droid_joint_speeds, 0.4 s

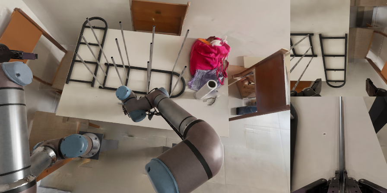R joints 127 -76 124 -122 -104 -42, 275 -15 16, -4 -34 -94, -99 14 -1, 11. L joints 108 -114 105 -108 -99 18, 375 531 424, 48 -2 -88, 2 100 -1, 88. Camera 65 -54 1035, 29 4 -96, 13 -99 0

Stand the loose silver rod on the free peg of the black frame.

[-0.20, -0.46, 0.15, 0.14, 0.09, -0.25, 1.00, 0.00, 0.00, 0.00, 0.00, 0.00, 0.00, 0.00]
